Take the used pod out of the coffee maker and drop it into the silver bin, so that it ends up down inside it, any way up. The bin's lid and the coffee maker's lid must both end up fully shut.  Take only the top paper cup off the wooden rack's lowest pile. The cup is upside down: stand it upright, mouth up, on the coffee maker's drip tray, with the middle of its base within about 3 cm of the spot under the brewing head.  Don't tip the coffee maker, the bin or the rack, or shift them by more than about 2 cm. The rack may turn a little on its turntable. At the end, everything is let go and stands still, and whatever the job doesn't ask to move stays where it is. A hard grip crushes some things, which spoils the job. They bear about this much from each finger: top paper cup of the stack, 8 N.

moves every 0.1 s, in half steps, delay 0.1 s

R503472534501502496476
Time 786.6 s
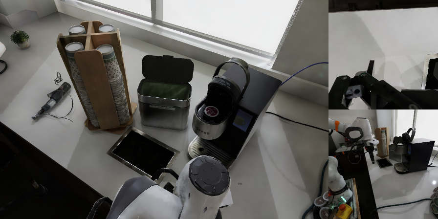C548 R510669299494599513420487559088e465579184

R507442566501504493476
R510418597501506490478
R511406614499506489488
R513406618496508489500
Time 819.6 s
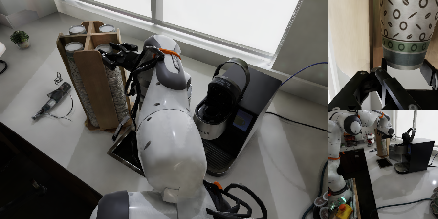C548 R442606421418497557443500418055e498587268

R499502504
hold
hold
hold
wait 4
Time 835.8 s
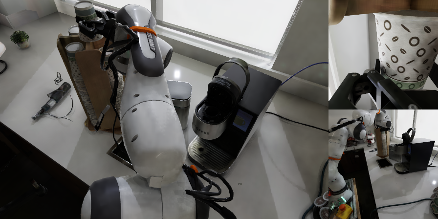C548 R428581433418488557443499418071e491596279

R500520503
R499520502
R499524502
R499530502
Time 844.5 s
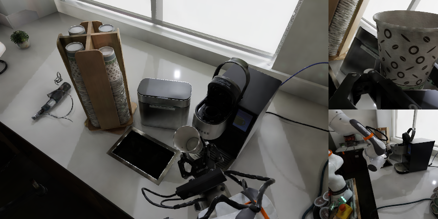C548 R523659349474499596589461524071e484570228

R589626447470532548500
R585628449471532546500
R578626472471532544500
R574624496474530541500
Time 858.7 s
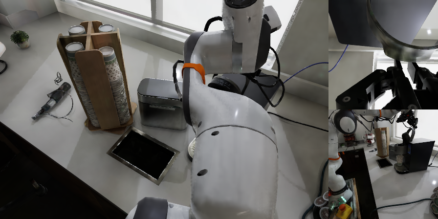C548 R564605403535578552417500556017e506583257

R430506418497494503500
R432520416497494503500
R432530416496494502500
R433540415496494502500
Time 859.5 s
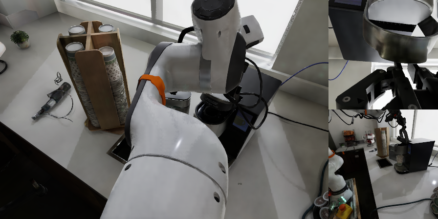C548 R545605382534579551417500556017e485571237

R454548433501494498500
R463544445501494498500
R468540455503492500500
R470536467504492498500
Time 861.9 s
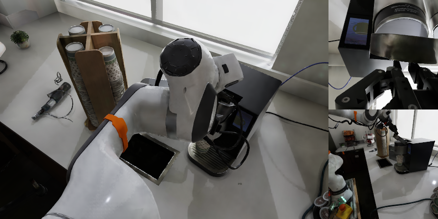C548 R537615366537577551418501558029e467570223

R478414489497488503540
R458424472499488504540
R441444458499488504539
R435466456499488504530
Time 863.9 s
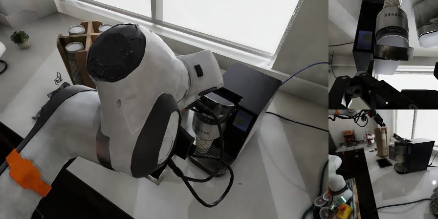C548 R517598341537578550419501558088e450578200

R486502514499488502500
R484502516499488502500
R484502516499488502500
R487500515499488502500
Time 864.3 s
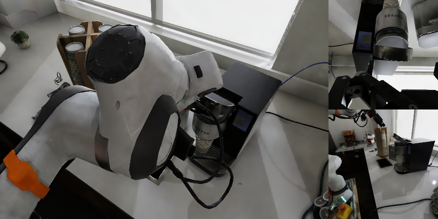C548 R516598342536578551418501557088e450578200

R493500512499492502500
R497500510
R499500510
R501498508
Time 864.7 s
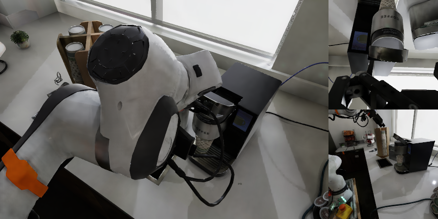C548 R515599342534579552416501554088e450578200

R501496508
R500494506
R500496503
hold
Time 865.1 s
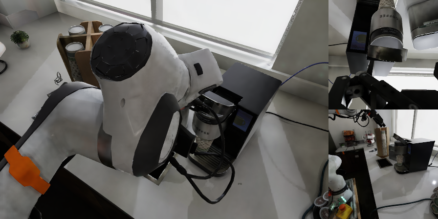C548 R515599343533579552415500553088e451577201

hold
hold
hold
hold
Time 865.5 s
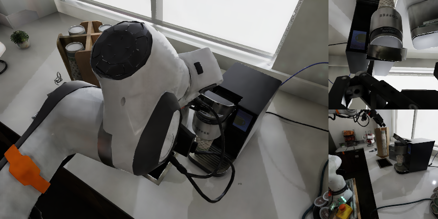C548 R515598343533579552415500553088e451577201

hold
hold
hold
hold
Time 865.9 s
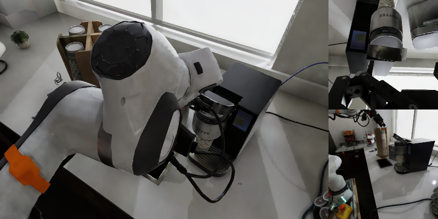C548 R515598343533579552415500553088e451577201

hold
hold
hold
hold
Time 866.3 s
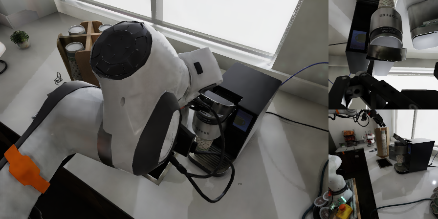C548 R515598343533579552415500553088e451577201

done
